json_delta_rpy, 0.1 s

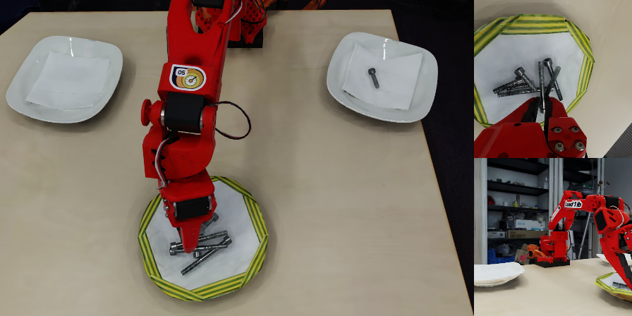R 344 -44 35, 44 -7 -89, 86 33 40, 5. Camera 460 10 457, -47 0 -88, 0 100 0

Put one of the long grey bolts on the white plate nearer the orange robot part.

{"arm": {"position": {"x": 1.7, "y": -0.3, "z": 2.8}, "grip": 0.00}}
